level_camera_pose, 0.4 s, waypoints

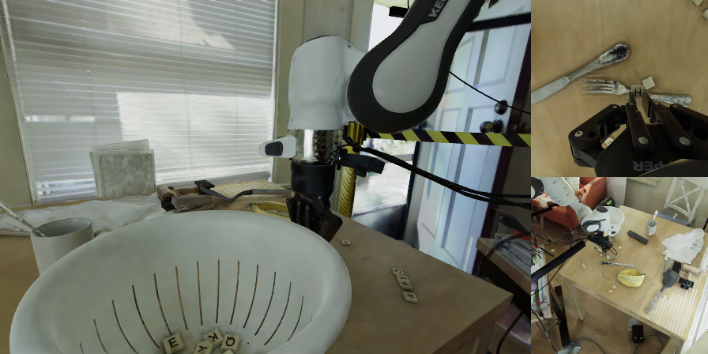R 83 235 422, 1 100 0, 43 0 -90, 17. Camera 291, 0 23 97, 100 -2 0
R521559356501600500543500410017

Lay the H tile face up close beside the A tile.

R549559341500600500507500400000
